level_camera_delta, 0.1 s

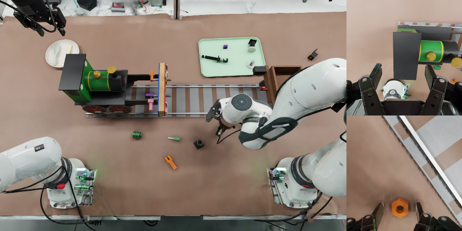R 242 1024 312, 0 100 2, 57 -1 82, 54. L -438 583 536, -1 100 -1, 100 1 4, 70. Camera 1039, -1 94 35, 100 1 0

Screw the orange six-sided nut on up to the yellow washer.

R500500500500500500460 L500500500500500500499
